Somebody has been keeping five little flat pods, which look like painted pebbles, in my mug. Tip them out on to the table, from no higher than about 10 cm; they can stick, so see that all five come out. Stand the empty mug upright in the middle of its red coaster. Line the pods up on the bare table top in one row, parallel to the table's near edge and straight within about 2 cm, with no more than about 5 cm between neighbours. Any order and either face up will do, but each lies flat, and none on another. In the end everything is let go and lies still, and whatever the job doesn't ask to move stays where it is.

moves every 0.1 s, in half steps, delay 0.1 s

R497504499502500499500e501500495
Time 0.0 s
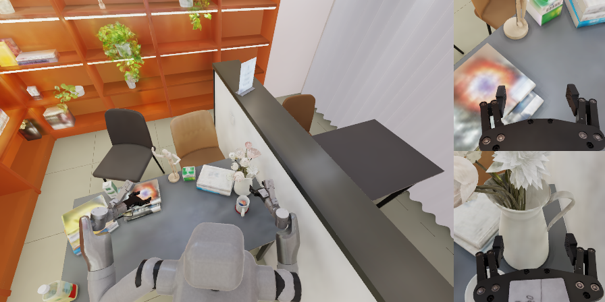C548 R549737393470531590595500532071e576759268 L395735374534558573590502456070e387738261

R492516498503502493500e506498483
R483532491506504490500e512494465
R471544482509506488500e517490446
R458552469512506488500e521486434
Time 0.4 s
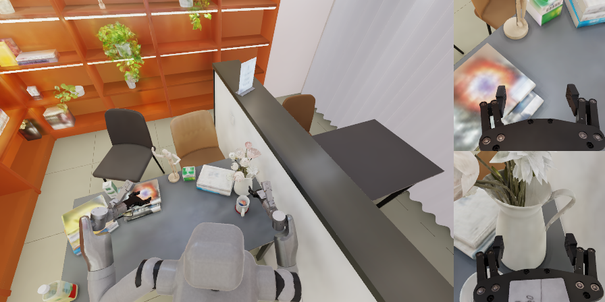C548 R547740393474529592596494529070e578758263 L395735374534558573590502456070e387738261

R446556453512506493500e522478427
R444558438511506498500e525472425
R443556424508506505500e526468426
R450550416504508511500e525464432
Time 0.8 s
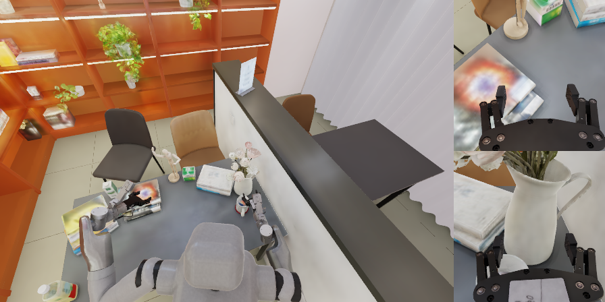C548 R539749384482519596597488521070e582754250 L395735374534558573590502456070e387738261

R458544413502510515500e520464439
R468536419499508514500e519466449
R477528434497506514500e515472463
R487518459496504509500e510482478
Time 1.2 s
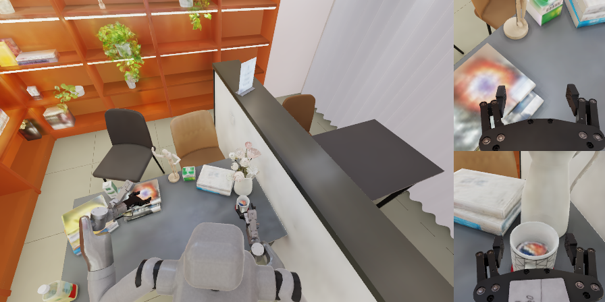C548 R533756370487515598599496514070e586748239 L395735374534558573590502456070e387738261

R493508481e504492491
R499502494
hold
hold
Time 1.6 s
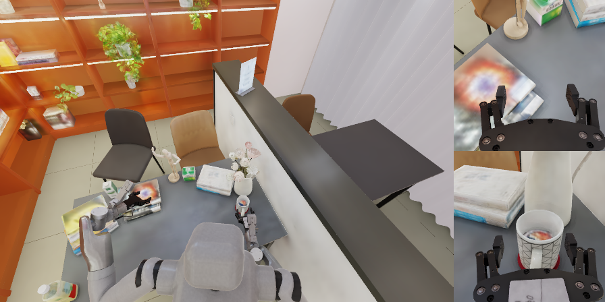C548 R531758365488516598599500512070e586747237 L395735374534558573590502456070e387738261

hold
R506534510496510500500e478518506
R507594524484526500500e437546519
R494606525481526500500e425552526
R485556514488512500500e457528518
R494510506
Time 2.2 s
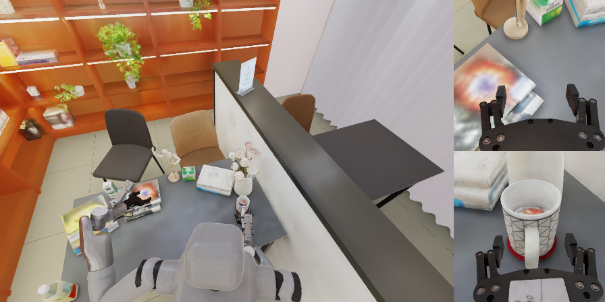C548 R532773368501526597600500499070e578752239 L395735374534558573590502456070e387738261

R499498503
hold
hold
hold
R500500500500500500460
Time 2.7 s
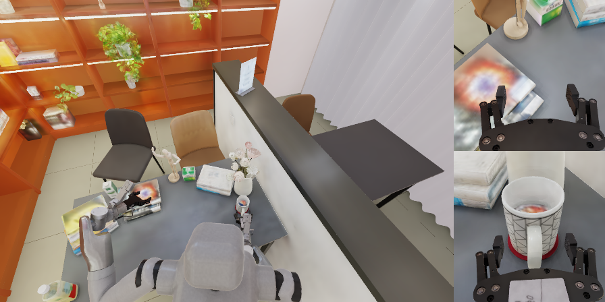C548 R531773368502526596600500498070e576753240 L395735374534558573590502456070e387738261

R500500500500500500460
R500500500500500500460
R500500500500500500460
R500500500500500500471
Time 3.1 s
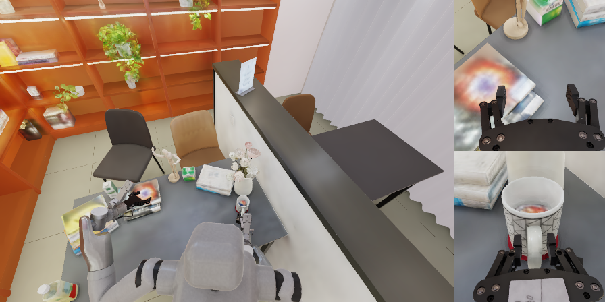C548 R531773368502526596600500498029e576753240 L395735374534558573590502456070e387738261

R500500500500500500485
R500500500500500500485
R500500500500500500485
R500472500
R500444500
R501450502
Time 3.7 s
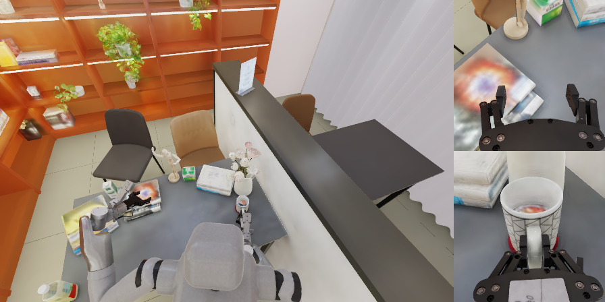C548 R531772368502528596600499498016e576753240 L395735374534558573590502456070e387738261

R502472503
R502492503
R502492503
R501492502
R501492502
R501492502
R501494502
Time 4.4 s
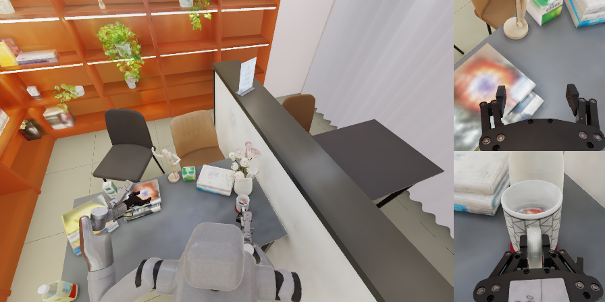C548 R531767368502527596600500498016e576753240 L395735374534558573590502456070e387738261

R501496502
hold
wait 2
R490494503502496499490e501502506
R459484513506486494490e503508524
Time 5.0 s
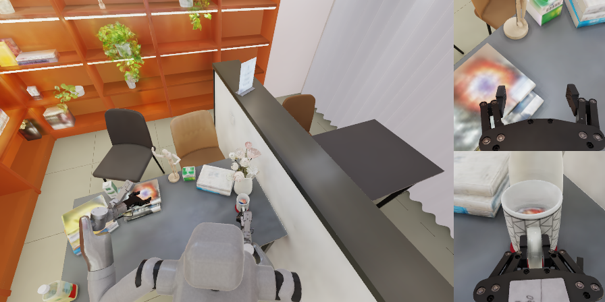C548 R531767368502527596600500498016e576753240 L395735374534558573590502456070e387738261

R417470524512472488490e505516548
R377462529517460481490e508520572
R355454526520452472490e510520592
R340456516523444465490e513514608
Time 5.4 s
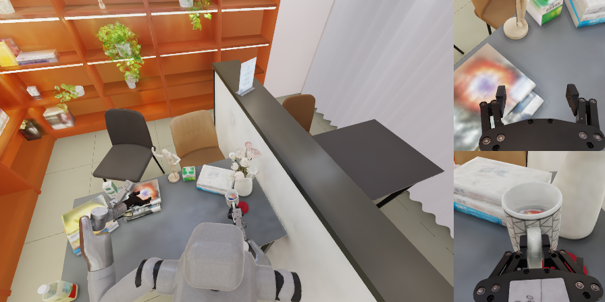C548 R516761372487519597599491515016e577756249 L395735374534558573590502456070e387738261

R338462506526442457490e515506619
R351480496526446450490e515496626
R368496490526450445490e513484627
R396514490525456441490e514472622
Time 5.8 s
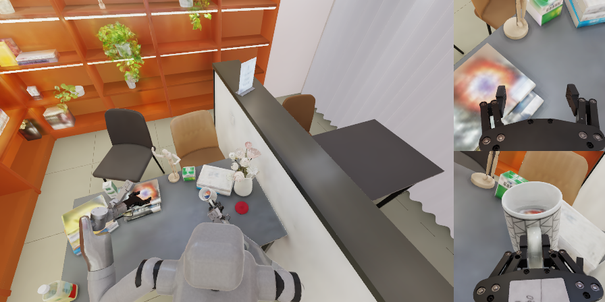C548 R484754373454512588578459547016e579758271 L395735374534558573590502456070e387738261

R427526495526464442490e514464610
R455532503526472445490e513460597
R478534511521480453490e509460578
R492526514516488465490e507466559
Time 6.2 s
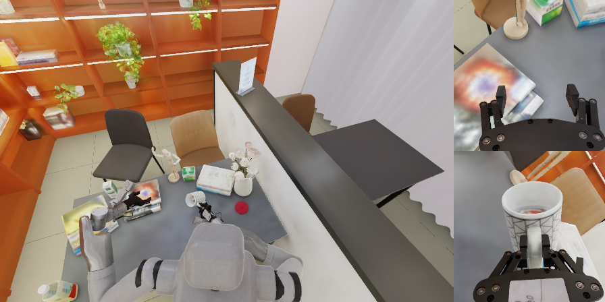C548 R466759371437522574536424553016e582751294 L395735374534558573590502456070e387738261

R501516513510496478490e504478535
R502508508504500491490e501492513
R503504505
R501502502
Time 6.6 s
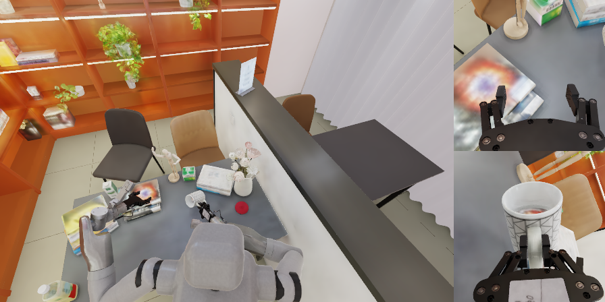C548 R466762373437526573524417550016e583746302 L395735374534558573590502456070e387738261

R501502502
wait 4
R503500501527490470490
R503500501550480440490
R501500502560474429490
R500496504560474429490
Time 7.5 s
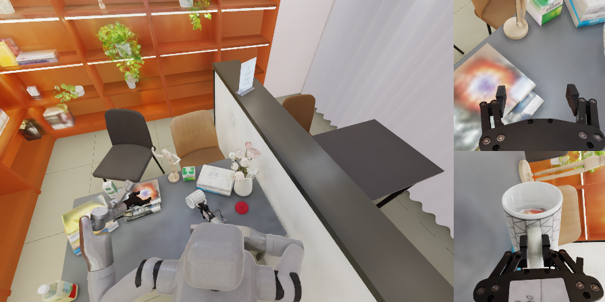C548 R466763373437526574495405530016e584739310 L395735374534558573590502456070e387738261

R503498505560476429490
R503494505560476429490
R500494504562474428490
R501494506563474430490
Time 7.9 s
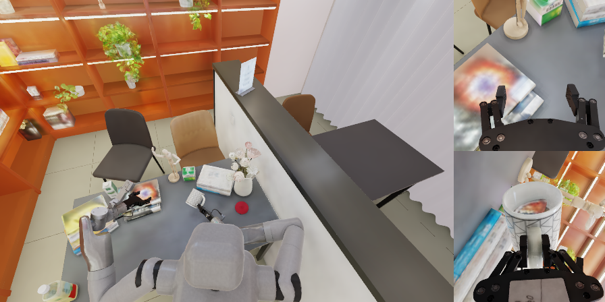C548 R466763372438527573446417485016e581720326 L395735374534558573590502456070e387738261

R501494506563474430490
R502496508562476428490
R501494506562476428490e448422526
R501494506561474431490e460444515
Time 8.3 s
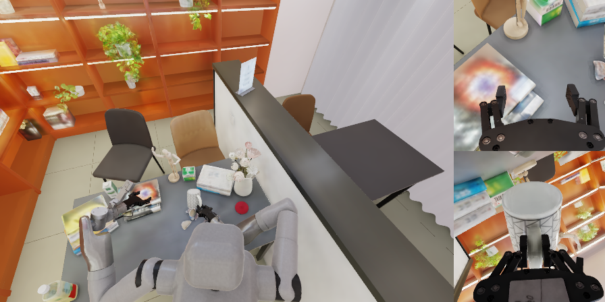C548 R466763372437527573423469445016e570699337 L395735374534558573590502456070e387738261

R505496509533488462490
R505496509510498489490
R504498507
R504500507
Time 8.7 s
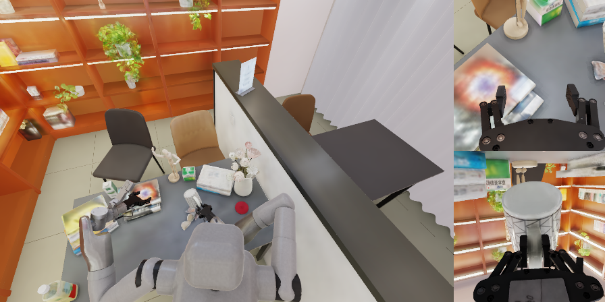C548 R466762373437527573424500434016e566693339 L395735374534558573590502456070e387738261

R503498505
R504498507
R503498505
R502498503
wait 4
R500500500472512535490
R500500500441524570490
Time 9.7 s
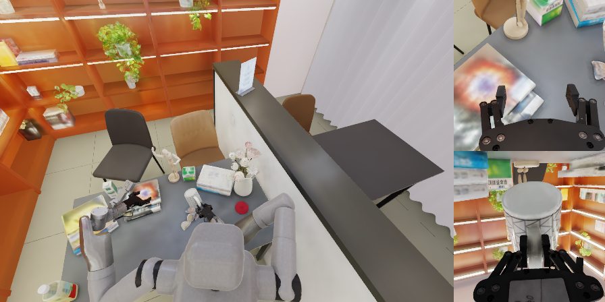C548 R466762373437526573423494436016e567695338 L395735374534558573590502456070e387738261

R504504500430530581490
R504502500430532581490
R502502499428530582490
R501502497429530584490
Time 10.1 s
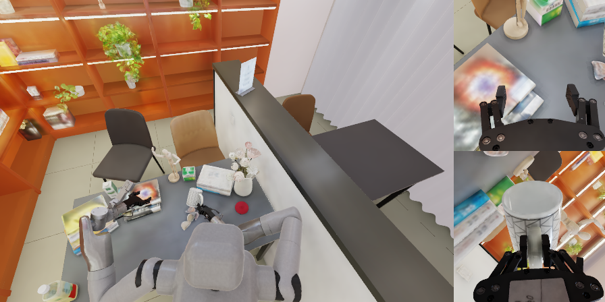C548 R466762374437526574432436465016e578710332 L395735374534558573590502456070e387738261

R501502497429530584490
R499502494429528584490
R500500496431530583490
R500498496431530583490
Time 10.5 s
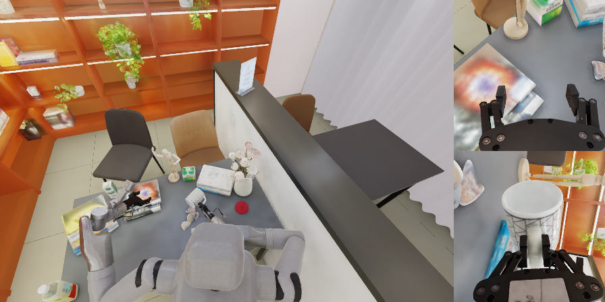C548 R466762374437526573481404518016e585734315 L395735374534558573590502456070e387738261

R497498495429528584490
R496494493430528586490
R497494495461518551490
R495494496490506518490
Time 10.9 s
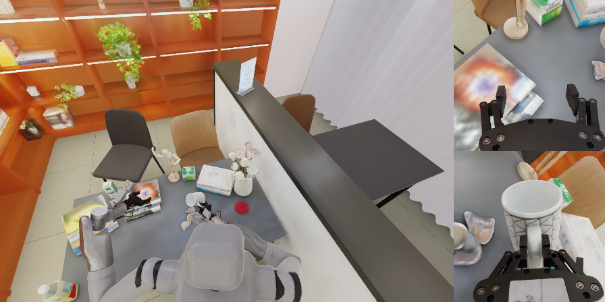C548 R467763374438527573544434561016e580752294 L395735374534558573590502456070e387738261

R493490497
R493490497
R492492495
R492492495
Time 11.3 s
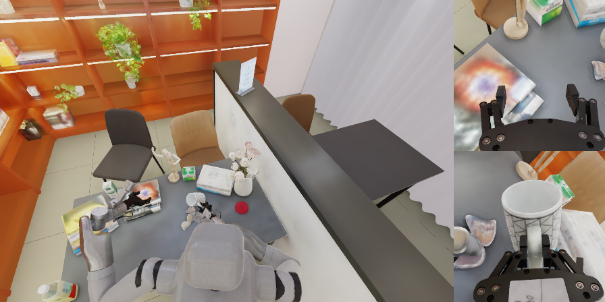C548 R467763374438527574547437562016e579753292 L395735374534558573590502456070e387738261

R493494497
R496494498
R498496497
hold
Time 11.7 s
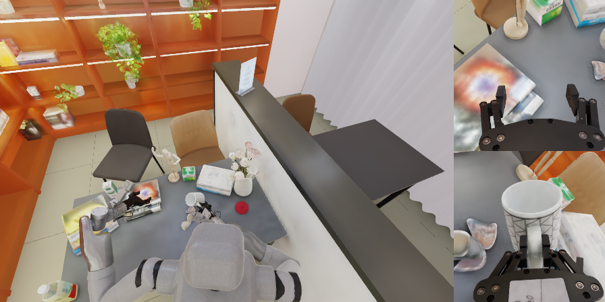C548 R466762373438526574548438562016e579754291 L395735374534558573590502456070e387738261

hold
hold
R510500501496502505490e505500492
R538498501491512520490e519504465
R584496504487526536490e535504430
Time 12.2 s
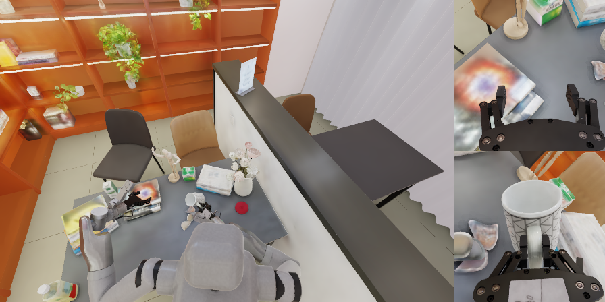C548 R466762373437526573549439563016e579754291 L395735374534558573590502456070e387738261

R630500504480540549490e549498399
R671508503476552554490e558486382
R700518495475560552490e561470380
R708528481477562547490e559458388
